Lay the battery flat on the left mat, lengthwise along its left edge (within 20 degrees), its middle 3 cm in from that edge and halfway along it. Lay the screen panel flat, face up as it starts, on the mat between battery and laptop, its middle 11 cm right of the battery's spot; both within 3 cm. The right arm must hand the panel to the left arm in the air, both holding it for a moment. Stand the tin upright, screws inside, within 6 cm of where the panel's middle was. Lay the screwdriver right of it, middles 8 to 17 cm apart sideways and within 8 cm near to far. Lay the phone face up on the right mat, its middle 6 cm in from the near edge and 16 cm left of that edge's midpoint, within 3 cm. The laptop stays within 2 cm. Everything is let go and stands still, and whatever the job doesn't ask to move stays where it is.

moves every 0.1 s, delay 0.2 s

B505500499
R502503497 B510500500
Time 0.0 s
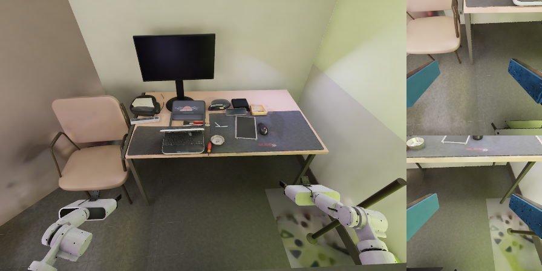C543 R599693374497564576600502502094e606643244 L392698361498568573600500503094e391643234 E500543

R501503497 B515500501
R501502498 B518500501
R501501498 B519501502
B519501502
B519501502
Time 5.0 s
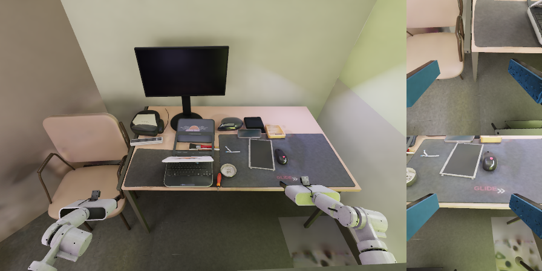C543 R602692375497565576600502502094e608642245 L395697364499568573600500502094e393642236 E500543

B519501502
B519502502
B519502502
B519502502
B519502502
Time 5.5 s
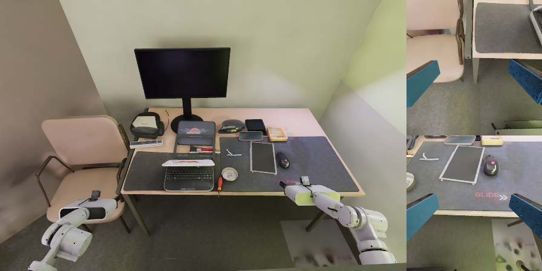C543 R601693375496565576600502503094e609642245 L394698361498568573600500504094e394643233 E500543

B519501502
B519501502
B520501502
B520502502
B520502502
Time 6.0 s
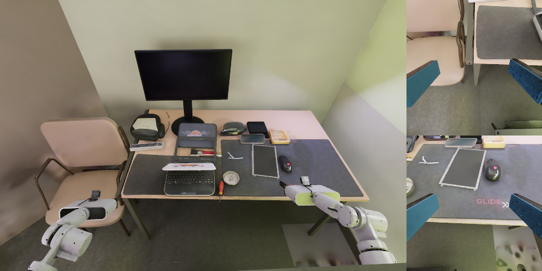C543 R601693377497565576600502502094e607642247 L394698365498568573600500502094e392643237 E500543

B519502502
B519502502
B519501502
B519501502
B519501502
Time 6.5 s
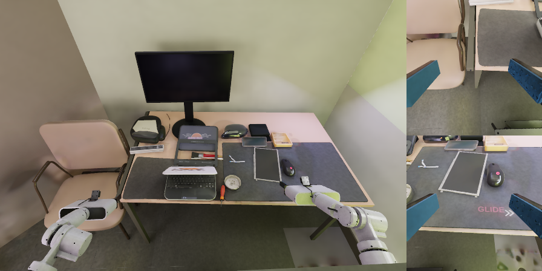C544 R601695371497565576600502502094e607644242 L395700360499568573600500502094e392645233 E500543

B519502502
B520502502
B520502502
B520502502
B519501502
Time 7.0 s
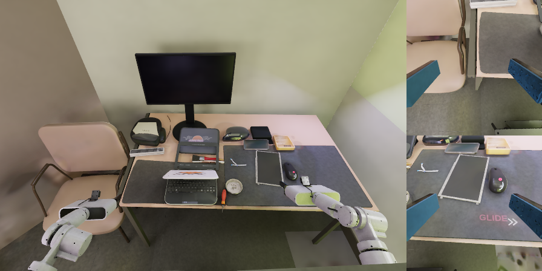C543 R605692373496565576600502503094e613642243 L398697358497568573600500504094e398642231 E500543

B519501502
B519501502
B519501502
B519502502
B519502501
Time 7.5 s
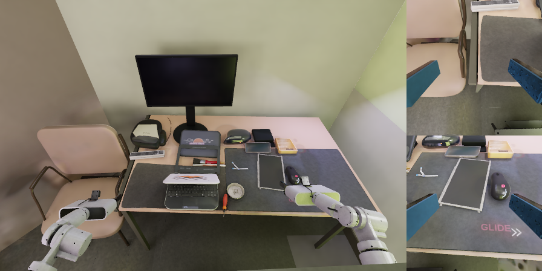C543 R599692377496565576600502503094e606642247 L392697363498568573600500503094e391642236 E500543

B519502502
B520502502
B515501501
B510501501
B505501500
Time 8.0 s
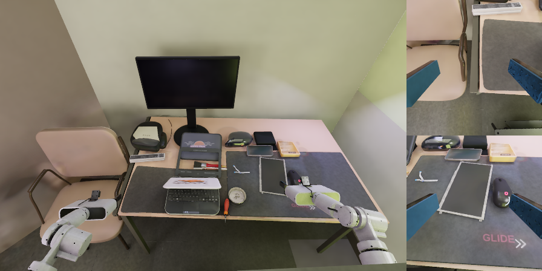C543 R601692375497565576600502502094e608642245 L394697363498568573600500503094e393642235 E500543

hold
hold
hold
R499497510501501500493 L505493494505500495460
R499494519501503500493 L510487488510499490460
R497489532503505499500 L514483480514498485460
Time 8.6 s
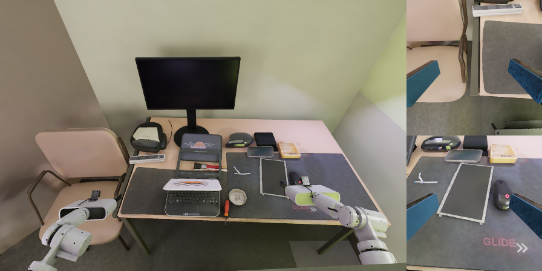C543 R600689374497565576600502502093e605639245 L394694362500567574600498502089e391639232 E500543

R496487540503506499500 L518477476518498481469
R495485543503506500500 L519476473519499479483
R496485542504505499500 L520475472519499479494
R496489540504505499500 L519475472519498480500
R496493538503505500500 L519475473520498480500
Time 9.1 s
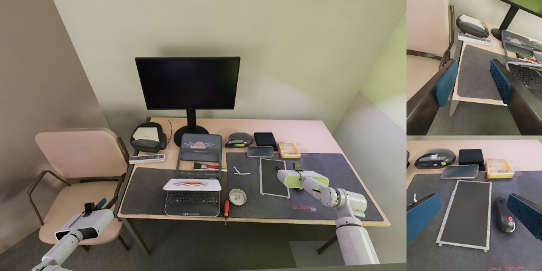C543 R598684392505561579600501493088e594637260 L403682351514538591595467499043e393637212 E500543

R496500533502504500500 L515480479516498483500
R497507529502503499500 L511485484512499487500
R497507521 L506492492506500493500
R498504516501502500500 L502498497
R500502509 Le505500499
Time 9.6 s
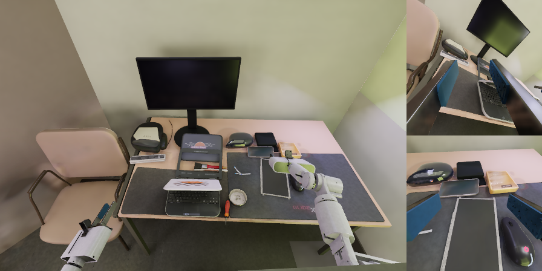C543 R596684409512558581599500486088e585631275 L411671341518506598582444488042e395634201 E500543

R499500503 Le505500499
hold
hold
hold
hold
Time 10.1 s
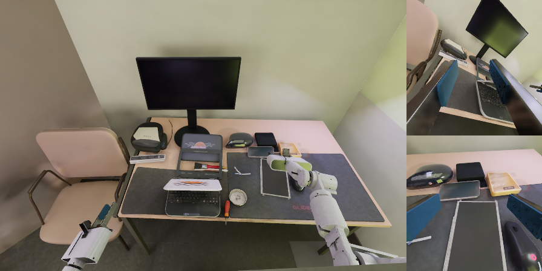C543 R595685412513557581599500484088e584629279 L411671340518505598581443488042e396634201 E500543

R500507500e502508499 L500507500e503507500
R500514500e502515499 L500514500e502514500
R500518500e501518499 L500518500e501518500
R500518500e500518499 L500518500e500517500
R500518500e500518499 L500518500e500517500
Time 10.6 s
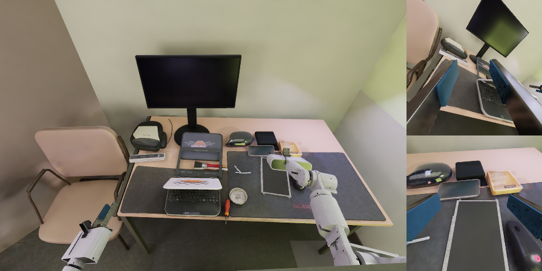C543 R597686412512557581599501485088e587629279 L414672338517505598581443489042e400635198 E500543

R500518500e500518499 L500518500e500517500
R500517500e500518499 L500518500e501517500
R500517500e500518499 L500518500e501518500
R500518500e500518499 L500518500e500518500
R500518500e499518499 L500518500e500517500
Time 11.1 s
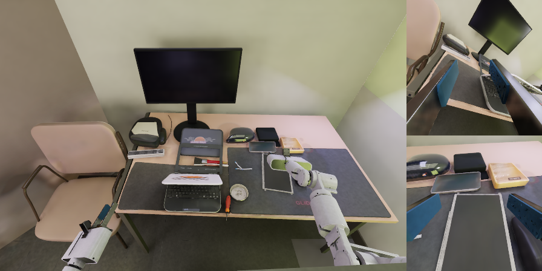C543 R596686412512557581599501485088e586630279 L412672338517505598581443489042e399635199 E500543

R500518500e500518499 L500518500e500517500
R500518499e500518499 L500517500e500517500
R500518499e500518499 L500518500e500518500
R500512500e500512499 L500512500e500512500
R500506501e500506500 L500506500e500506500
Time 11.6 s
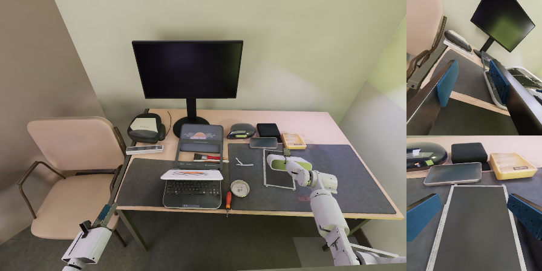C543 R598686411512557581599500485088e587630278 L414673338518505598581443488042e400635198 E500543

R500503500e500504499 L500502500e500503499
R500503500e500505499 L500503500e500504499
R500503500e499506499 L500503500e500505499
R500503500e499505499 L500503500e500504499
R500502500e500503499 L500503500e501503499
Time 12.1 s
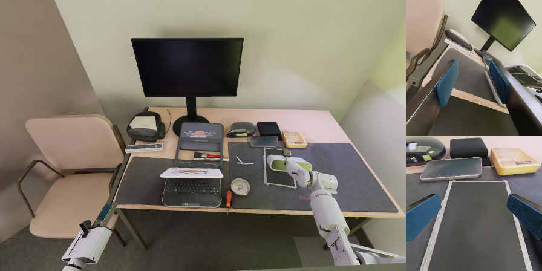C543 R596688413513557581599500484088e585631280 L411674341518505598581443488042e397636202 E500543

R500502500e500504499 L500503500e501504499
R500503500e500505499 L499503500e500504499
R500503500e499506499 L500503500e500505498
R500503500e499505499 L500503500e500504499
R500502500e500504499 L500502500e500503499
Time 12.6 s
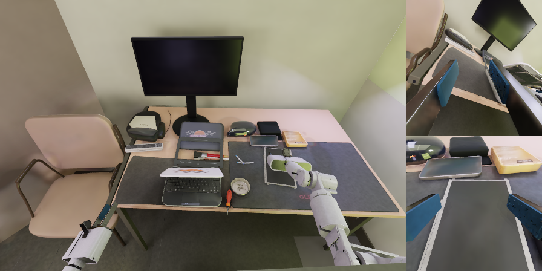C543 R596688413513557581599500484088e585631280 L411674341518505598581443488042e397636202 E500543

R500503500e500505499 L500503500e500504499
R500503500e500506499 L500503500e500505499
R500503500e500505499 L500503500e500504499
R500503500e500504499 L500503500e500503499
R500503500e499505499 L500503500e500504499
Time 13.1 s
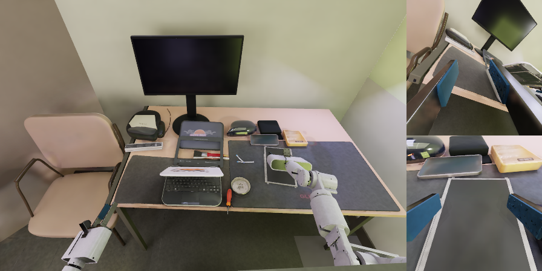C543 R596689413512557581599500485088e586632279 L412675339517505598581443489042e399637199 E500543

R500502500e499505499 L500503500e500504499
Re500503499 L500502500e500503500
Re500501499 Le500500500
Re500501499 Le501500500
Re500501499 Le501501500
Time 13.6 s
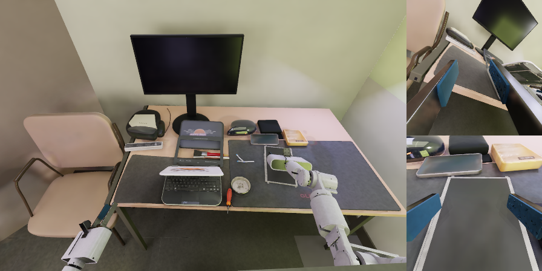C543 R596688413512557581599500485088e586632279 L412675339517505598581443489042e399637199 E500543

Re500501499 Le500501500
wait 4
R501507497
R502512494
R501516490
R501516488501499500500
R499513486
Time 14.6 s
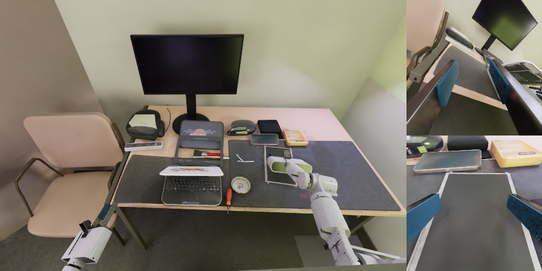C543 R597691411512557581599500485088e587633277 L412675339517505598581443489042e399637199 E500543

R498509485500498500500
R495506481500495500500
R495504478500493500500
R495504477499492500500
R495503476499492500500
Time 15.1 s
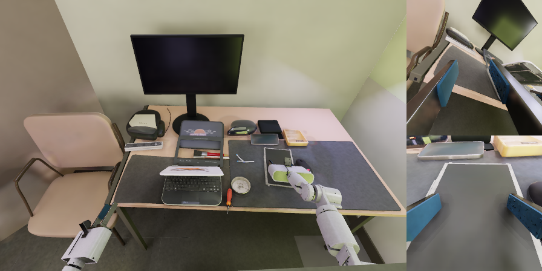C543 R596695404507555583600500491088e593637269 L412675339517505598581443489042e399637199 E500543

R495503476499491500500
R495504475499491500500
R495504475499492500500
R495504476499492500500
R495503476500492500500
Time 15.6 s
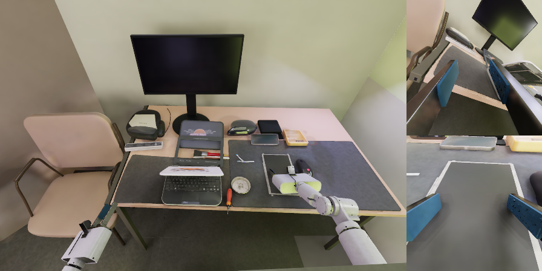C543 R593695392494555583600500506088e610640258 L412675339517505598581443489042e399637199 E500543

R495503475500493500500
R495504475499497500500
R496504476
R495504475
R495504475
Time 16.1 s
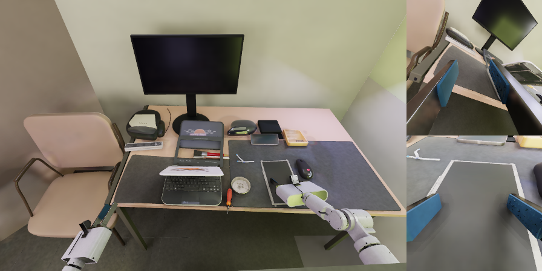C543 R591695380486554583599500517088e621639248 L412675339517505598581443489042e399637199 E500543

R495503475
R495503476
R495503476
R494504474
R495503475
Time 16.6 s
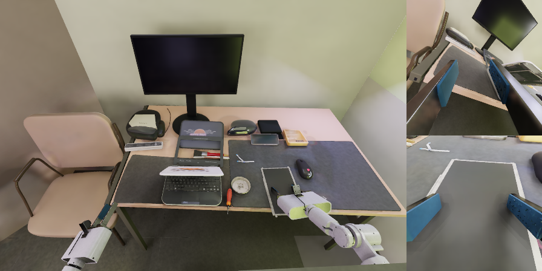C543 R589695368486555583599500516088e619640237 L412675339517505598581443489042e399637199 E500543

R495502477
R496490481499499499500
R498480484500499498500
R500480480505497488500
R501485474508495478500
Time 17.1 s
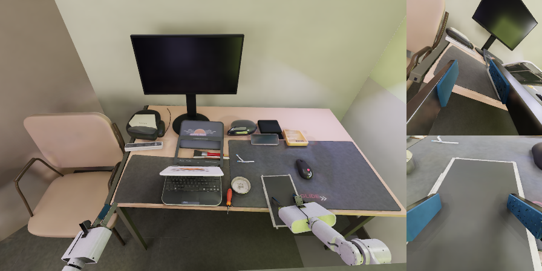C543 R586693357486556582598500517088e617640224 L412675339517505598581443489042e399637199 E500543

R500491468511493470460e462491453
R500494464513492464460
R500497462513492465462
R500497463513492465475
R499500466513492464488
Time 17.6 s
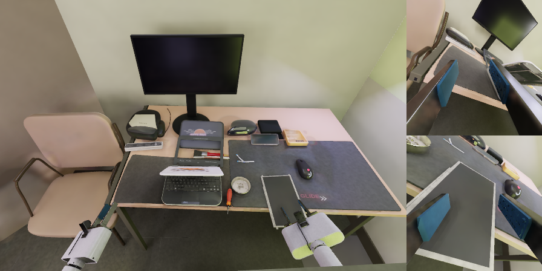C543 R588685342500540592583449522058e602635204 L412675339517505598581443489042e399637199 E500543

R498503468513491464495
R498508472513491465500
R499513476513492466500
R499517483512493472500
R499520488510494477500e513520531
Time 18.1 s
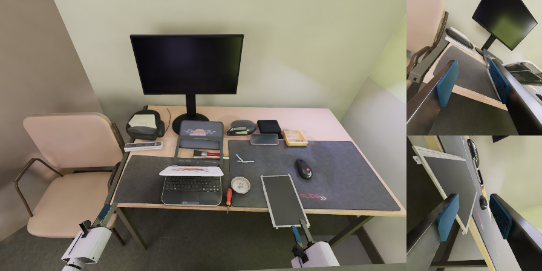C543 R588687325502512599528405511040e581630197 L412675339517505598581443489042e399637199 E500543

R500519496506497487500e516516526
R501518501502499497500
R500510502
R501502501
hold
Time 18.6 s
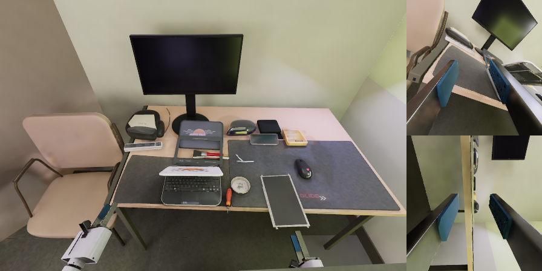C543 R587697321497499600501400499040e583637210 L412675339517505598581443489042e399637199 E500543

hold
hold
hold
R497500510500500500488
R495500520500500500488
R496499529500500500494
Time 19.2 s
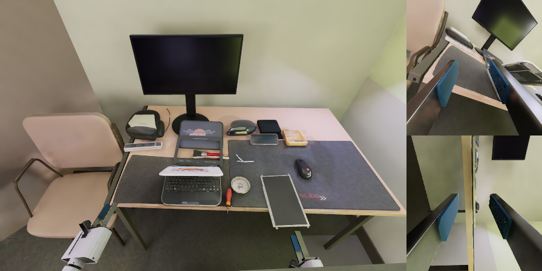C543 R588698321497499600501400499037e583638212 L412675339517505598581443489042e399637199 E500543

R497500533
R498500527
R499499520
R500500510500500500471
R500500503500500500471
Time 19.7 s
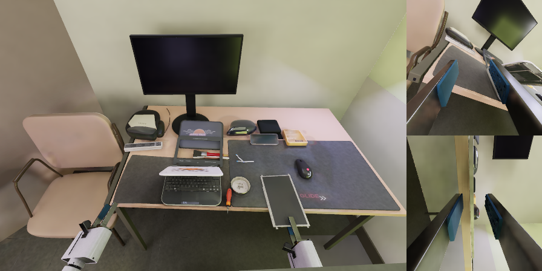C543 R586697335497499600501400499029e582640219 L412675339517505598581443489042e399637199 E500543

R500501500500500500482
R500501500500500500495
hold
hold
hold
